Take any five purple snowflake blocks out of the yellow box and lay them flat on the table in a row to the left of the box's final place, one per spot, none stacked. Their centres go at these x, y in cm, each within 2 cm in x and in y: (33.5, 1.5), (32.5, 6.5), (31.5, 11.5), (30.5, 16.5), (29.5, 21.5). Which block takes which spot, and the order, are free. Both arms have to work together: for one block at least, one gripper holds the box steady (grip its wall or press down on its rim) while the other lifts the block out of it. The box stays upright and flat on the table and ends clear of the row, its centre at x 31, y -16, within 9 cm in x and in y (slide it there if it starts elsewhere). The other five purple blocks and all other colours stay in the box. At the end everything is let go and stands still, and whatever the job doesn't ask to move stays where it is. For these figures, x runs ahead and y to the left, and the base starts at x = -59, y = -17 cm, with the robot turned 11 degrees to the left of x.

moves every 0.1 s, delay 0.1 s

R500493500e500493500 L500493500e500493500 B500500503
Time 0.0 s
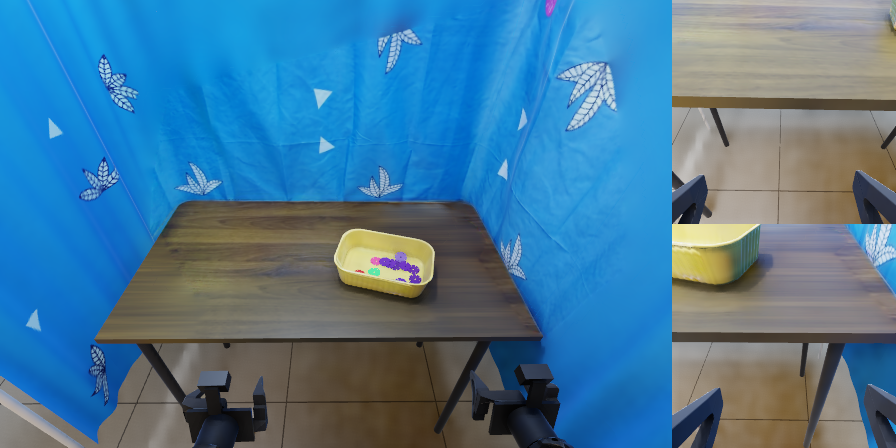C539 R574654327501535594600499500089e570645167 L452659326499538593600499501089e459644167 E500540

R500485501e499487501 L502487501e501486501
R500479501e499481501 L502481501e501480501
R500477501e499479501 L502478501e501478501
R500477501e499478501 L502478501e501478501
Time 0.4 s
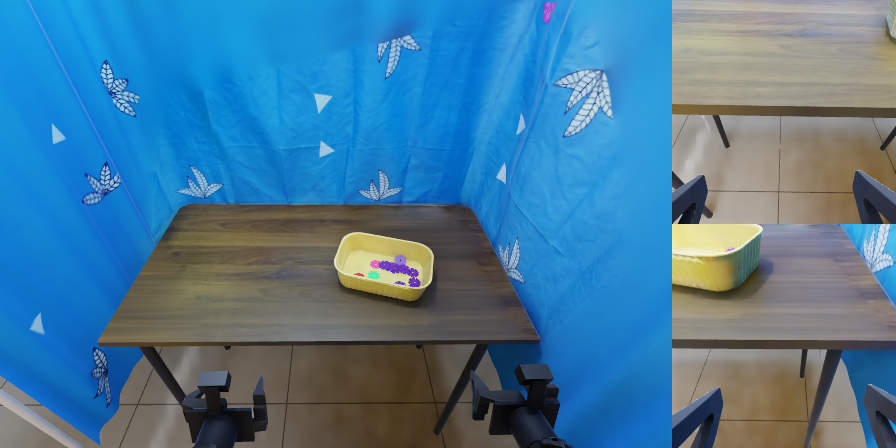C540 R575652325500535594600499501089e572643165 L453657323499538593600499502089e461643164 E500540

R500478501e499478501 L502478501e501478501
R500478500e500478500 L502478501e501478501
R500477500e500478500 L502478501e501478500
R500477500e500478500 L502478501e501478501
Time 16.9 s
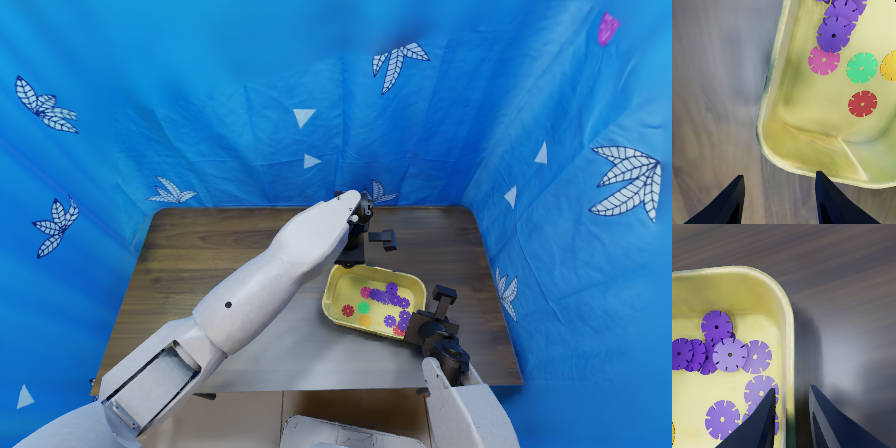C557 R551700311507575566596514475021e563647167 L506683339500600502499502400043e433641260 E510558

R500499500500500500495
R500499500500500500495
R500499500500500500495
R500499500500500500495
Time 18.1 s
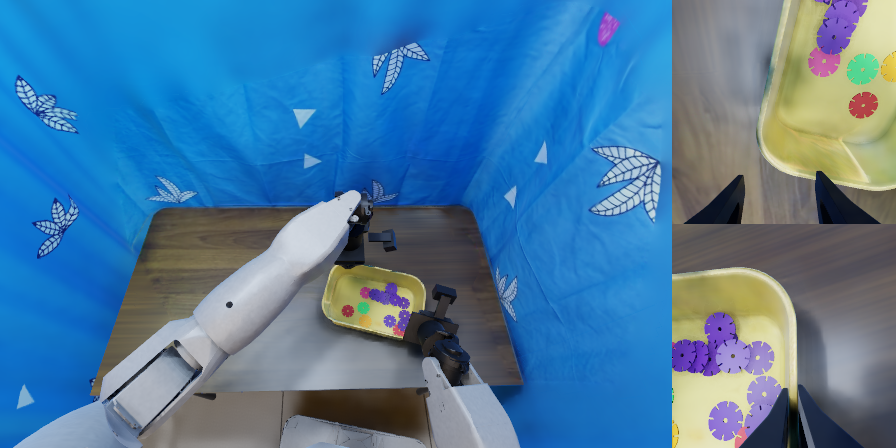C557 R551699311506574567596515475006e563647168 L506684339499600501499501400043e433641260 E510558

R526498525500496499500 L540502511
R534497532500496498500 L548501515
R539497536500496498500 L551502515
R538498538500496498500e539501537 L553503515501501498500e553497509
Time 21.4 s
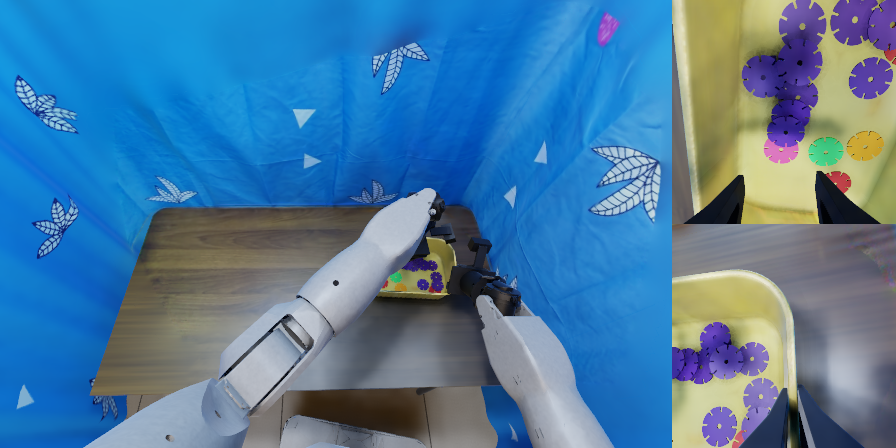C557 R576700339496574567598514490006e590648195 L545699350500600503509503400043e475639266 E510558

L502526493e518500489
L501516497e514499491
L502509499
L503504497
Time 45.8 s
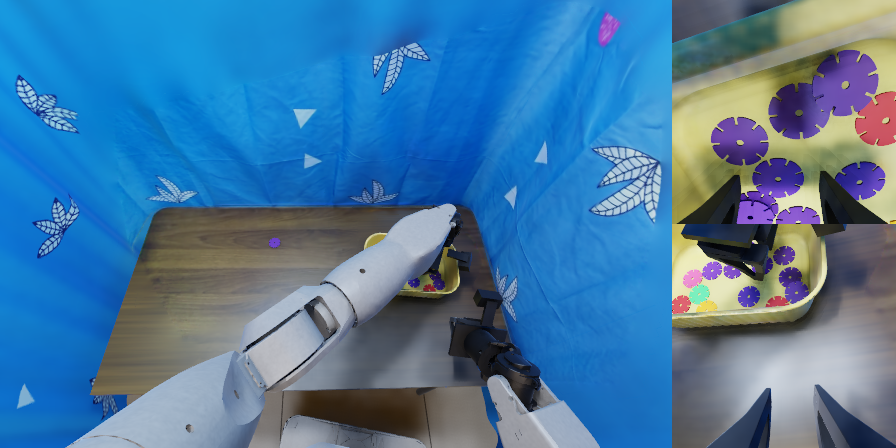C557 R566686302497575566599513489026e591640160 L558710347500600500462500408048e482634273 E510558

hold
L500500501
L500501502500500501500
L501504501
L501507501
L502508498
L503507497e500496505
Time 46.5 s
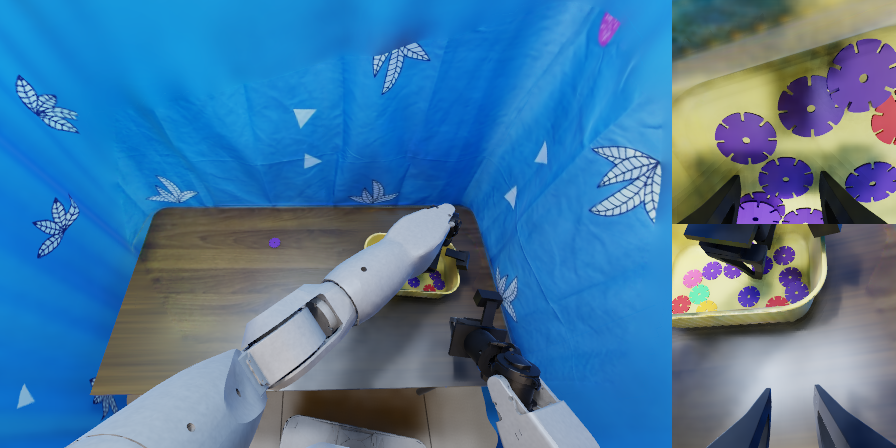C557 R566686302497575566599513489026e591640160 L557711348499600501462501407048e482633273 E510558

L502505498e498496505
L499503499
L497503498
L497503498
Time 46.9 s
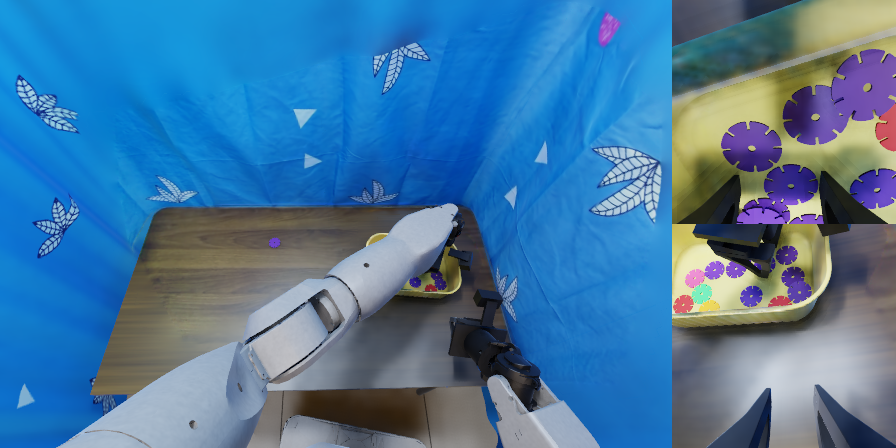C557 R566686302497575566599513489026e591640160 L560711348500600502461502408048e483632275 E510558

L497502498
L498502498
L498502498
L498502499
L498501499
L498501499
L498501500
L498501500
hold
L498500500500500500477
L498500500500500500477
L499499501500500500487
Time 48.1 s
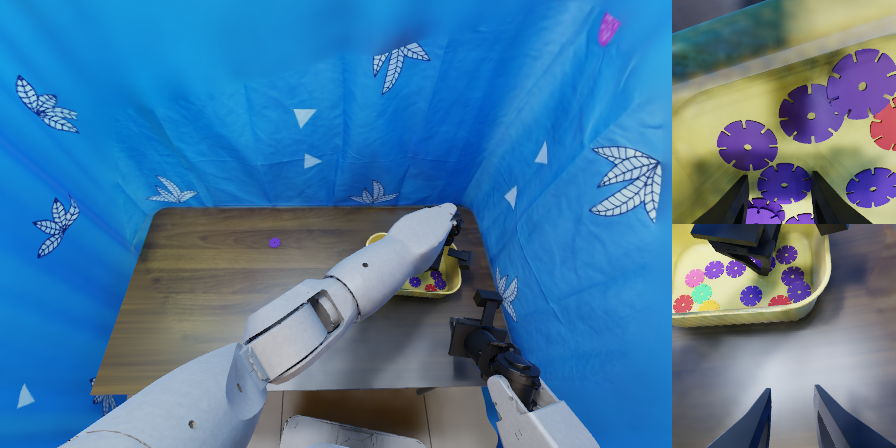C557 R566686302497575566599513489026e591640160 L559711348501600501462501407034e483632275 E510558

L501499500500500500495
L502498500500500500495
L502498500500500500495
L502493500500500500505
L501488500
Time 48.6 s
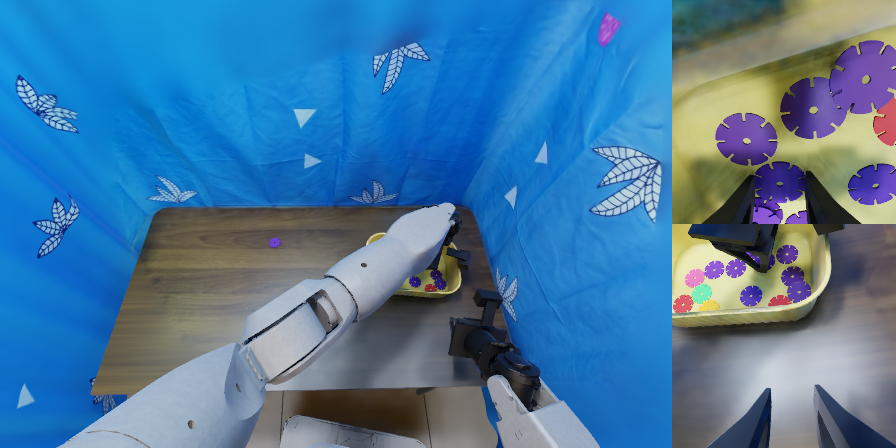C557 R566686302497575566599513489026e591640160 L559711349500600501462501407031e482632275 E510558

L502474500
L503462502
L507456504
L508458505e486491516
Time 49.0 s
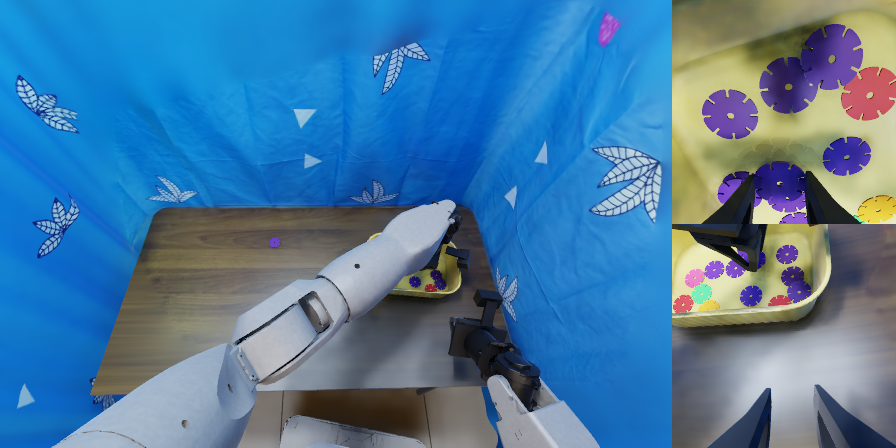C557 R566686302497575566599513489026e591640160 L556707346498600499463498407031e478633275 E510558

L507466506e489490517
L504473508
L505482508
L506489503
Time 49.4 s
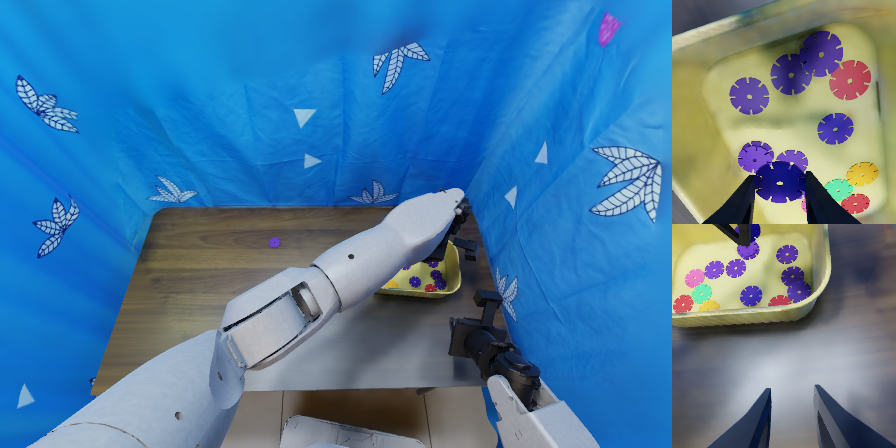C557 R566686302497575566599513489026e591640160 L557696347499600500462500407031e474631280 E510558

L506492501
L506492501
L507492501
L506492501
L505493501
L503496500
L502497500
L502497500
L502497500
L501498500
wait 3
L489499503500498500500
L477499505500497500500
L457499510500494500500
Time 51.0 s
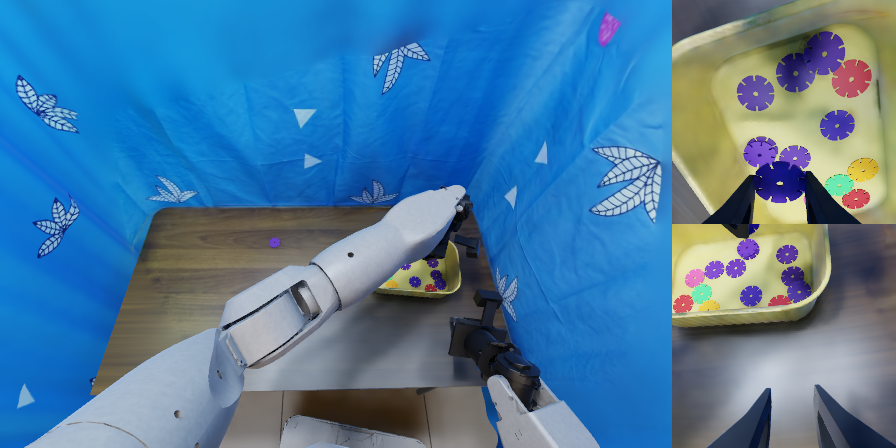C557 R566686302497575566599513489027e591640160 L557693348500600501463501407031e472631280 E510558

L440503514500491501500
L429506514500490502500
L427506513499490502500e444501498
L428504512499489501500e445499498
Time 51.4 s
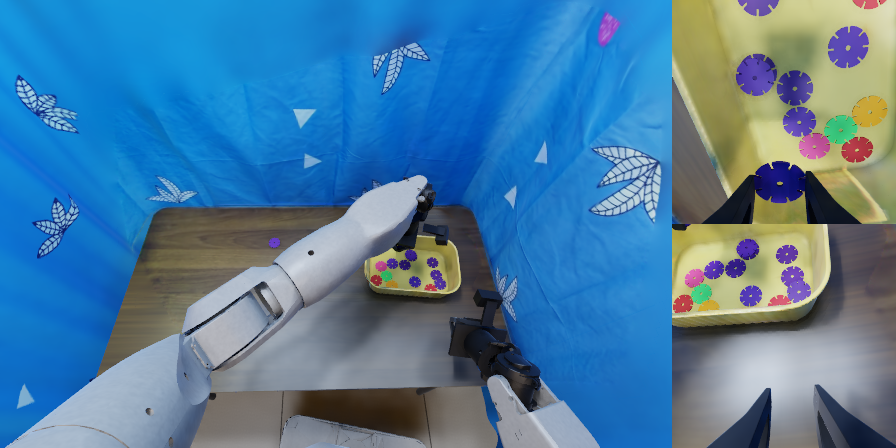C557 R566686302497575566599513489027e591640160 L540692353500600502472502404031e460633280 E510558

L427501516501489501500
L428500516501490501500
L429502514500490501500
L430511511499490501500
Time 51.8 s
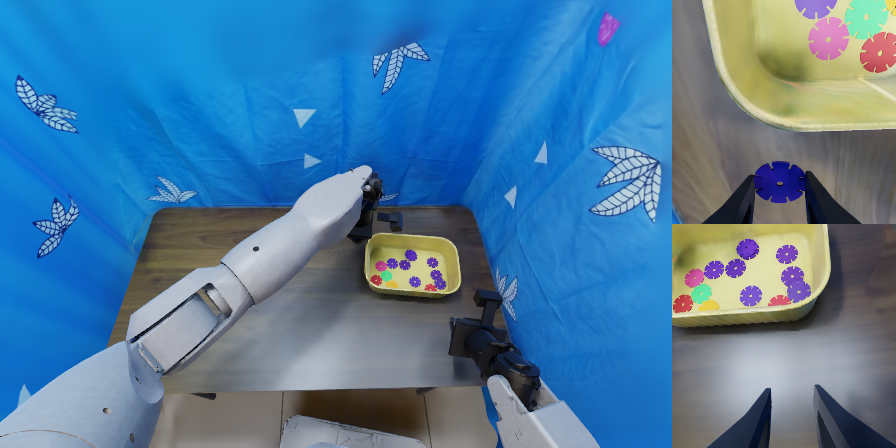C557 R566686302497575566599513489027e591640160 L510692360500600501488501401031e439632278 E510558

L432517511500491501500
L434523510500492501500
L434528509499493501500
L442527507498493501500
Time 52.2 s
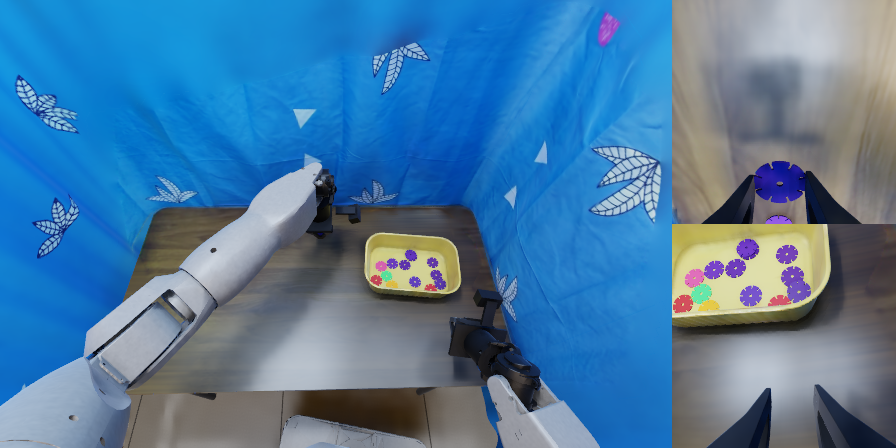C557 R566686302497575566599513489027e591640160 L486697366500600502500502400031e427632275 E510558

L450524506499494501500
L469522504500497501500
L484522500
L496517498
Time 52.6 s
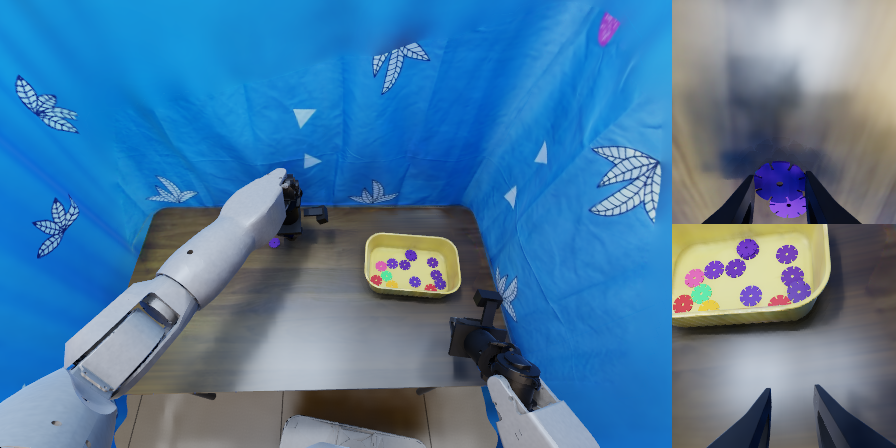C557 R566686302497575566599513489027e591640160 L467707370498600502507502400031e423632272 E510558

L502512497
L502506498
L500502499
hold
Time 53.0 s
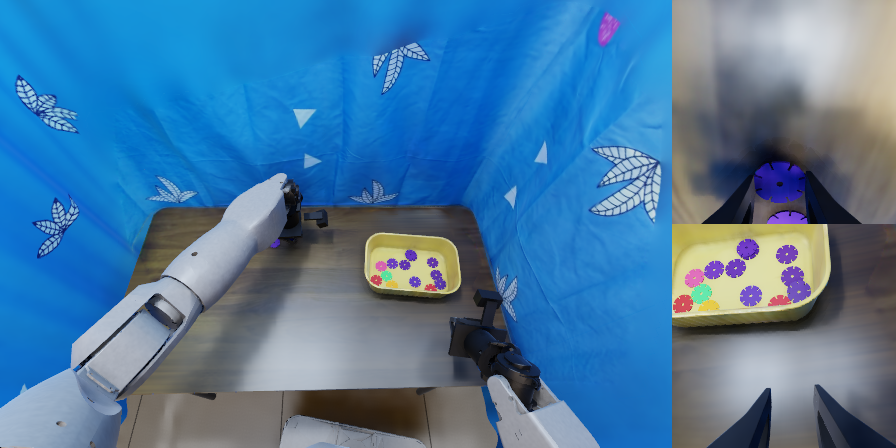C557 R566686302497575566599513489027e591640160 L468710369499600502507502400031e424633272 E510558

hold
hold
L499500499500499500515
L500500499499499500515
L500500499499500500510
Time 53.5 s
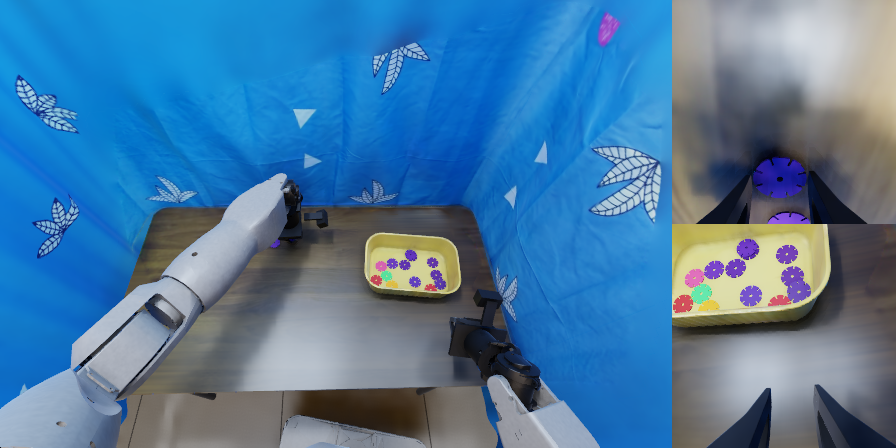C557 R566686302497575566599513489027e591640160 L468710369499600502507502400039e424633272 E510558

hold
hold
hold
L501490500
L501482500
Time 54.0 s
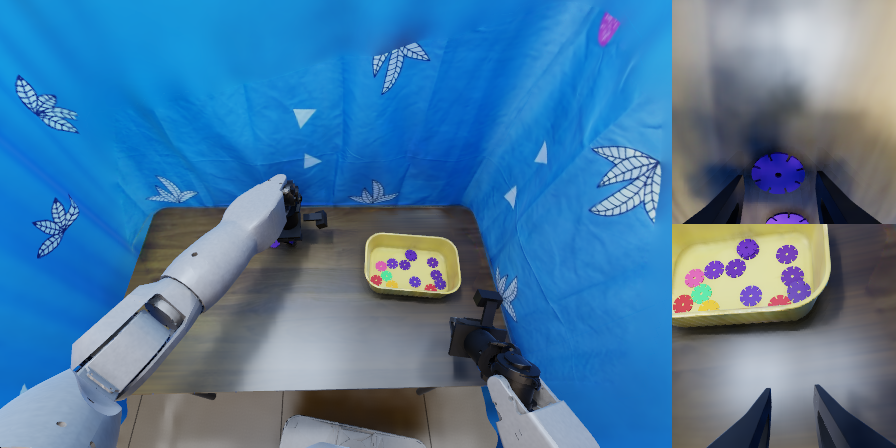C557 R566686302497575566599513489027e591640160 L467711369499600501507501400044e424633272 E510558

L515474494
L527470489501501500500
L545468481501503500500
L556469476501504499500
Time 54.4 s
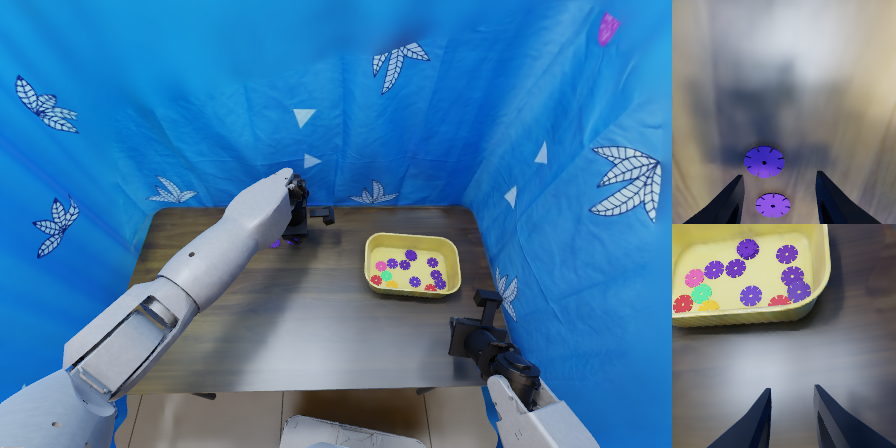C557 R566686302497575566599513489027e591640160 L472703366499600500508500400044e422632272 E510558

L562475474501505499500
L564480475501505499500
L565488475500505499500
L566492475500506499500
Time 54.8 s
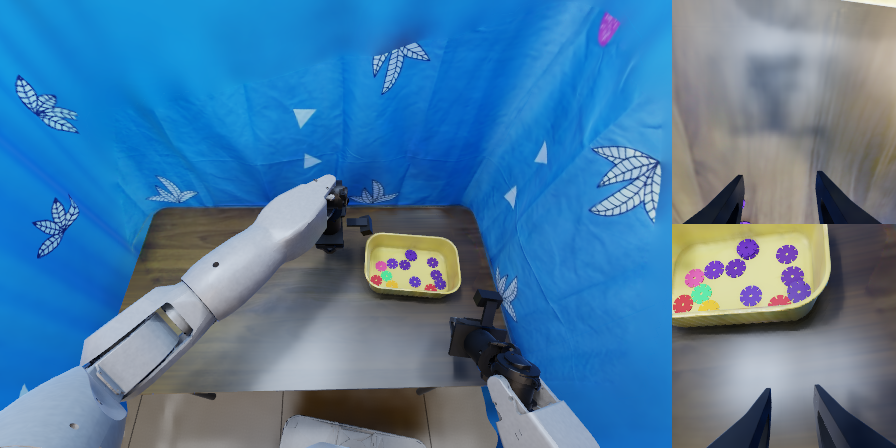C557 R566686302497575566599513489027e591640160 L495694355499600500501500400044e427634271 E510558

L567495474500506499500
L568495473500506499500
L568497474501506499500
L567498475501506499500
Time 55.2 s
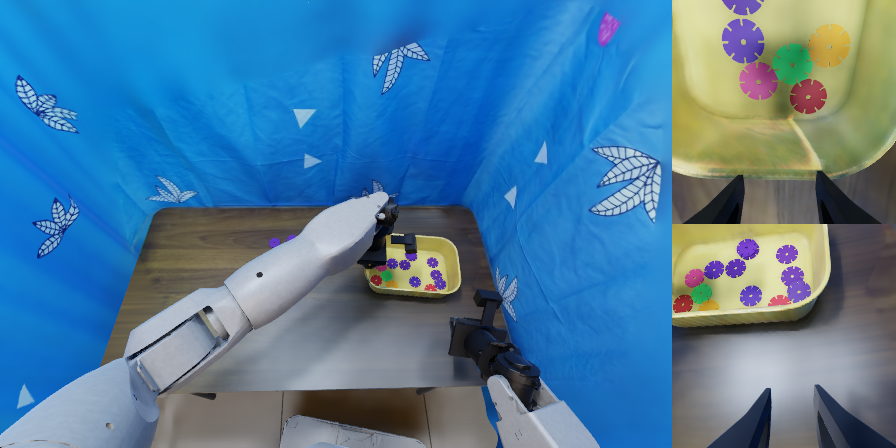C557 R566686302497575566599513489027e591640160 L523694342499600500492500400044e441637272 E510558

L547515483500503499500e542509487
L528531490e536512480
L511537494
L499537492
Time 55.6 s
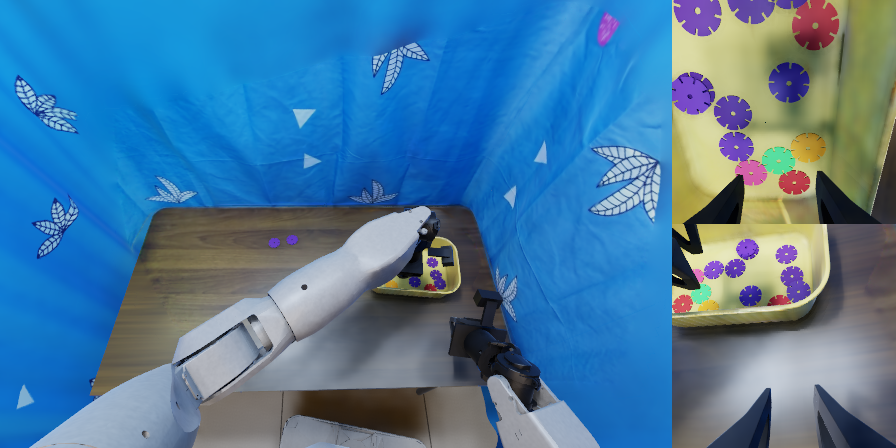C557 R566686302497575566599513489027e591640160 L542699338501600503489503401044e456640269 E510558

L498524495
L500514498e512504488
L501505500e510503490
L503500499
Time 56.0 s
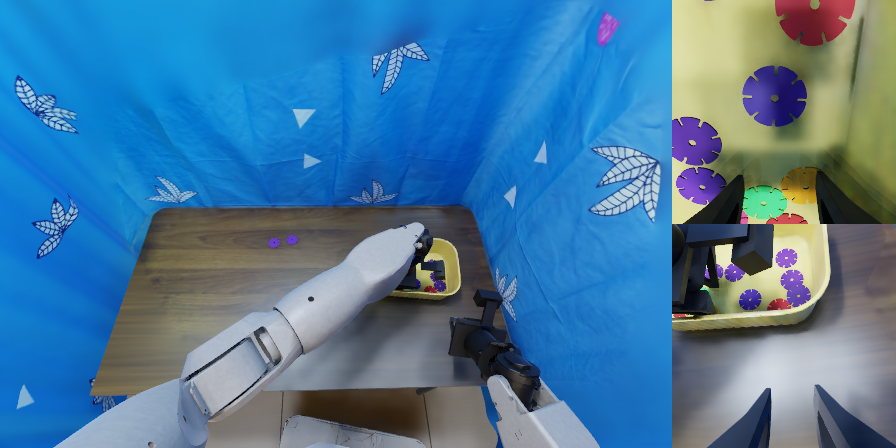C557 R566686302497575566599513489027e591640160 L539710336499600501489500401044e459642264 E510558

L502500496
hold
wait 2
L502493504500500500505
L504487507500498500505
